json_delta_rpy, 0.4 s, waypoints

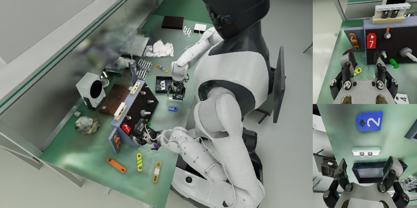R 257 -170 53, -2 8 -100, 96 26 0, 111. L 332 273 176, 92 6 -38, 5 -100 -2, 53. Camera 48 628 995, 26 -56 -79, -91 -41 0

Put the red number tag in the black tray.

{"right": {"position": {"x": 0.6, "y": -0.4, "z": 0.2}, "rotation": {"roll": 0.0, "pitch": -0.1, "yaw": 0.0}}, "left": {"position": {"x": 17.8, "y": -14.7, "z": -4.5}, "rotation": {"roll": -1.0, "pitch": 4.5, "yaw": 0.5}}}
